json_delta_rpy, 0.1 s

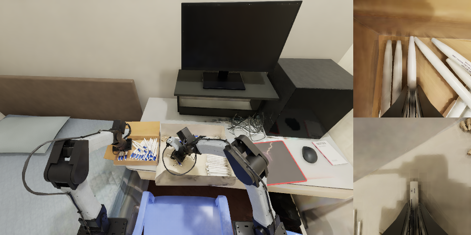R 340 46 15, 13 60 -79, 89 -42 -18, 12. L 389 324 19, 34 4 -94, 10 -100 -1, 10. Camera -105 -14 791, 70 4 -72, 3 -100 -3

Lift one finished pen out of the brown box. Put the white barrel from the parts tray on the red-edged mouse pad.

{"right": {"position": {"x": 0.5, "y": -0.6, "z": 0.3}, "rotation": {"roll": -0.1, "pitch": 0.3, "yaw": 0.1}, "grip": 0.05}, "left": {"grip": 0.00}}
